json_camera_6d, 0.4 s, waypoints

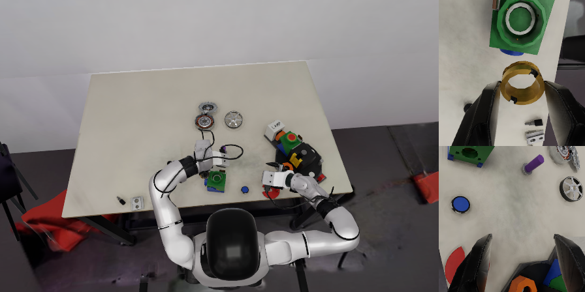R 180 101 984, -60 -16 78, 17 -98 -7, 60. L -55 99 989, -2 52 85, 7 85 -52, 38. Camera 1049, 0 -50 -87
{"right": {"position": [0.180, 0.101, 0.984], "rotation": [-0.779, -0.089, -0.621, 0.172, -0.982, -0.074], "gripper": 0.060}, "left": {"position": [-0.055, 0.099, 0.989], "rotation": [0.998, -0.048, 0.051, 0.068, 0.852, -0.520], "gripper": 0.038}}

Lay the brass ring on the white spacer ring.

{"right": {"position": [0.180, 0.100, 0.984], "rotation": [-0.778, -0.089, -0.622, 0.172, -0.982, -0.075], "gripper": 0.060}, "left": {"position": [-0.018, 0.094, 0.986], "rotation": [1.000, -0.026, 0.012, 0.029, 0.867, -0.498], "gripper": 0.023}}
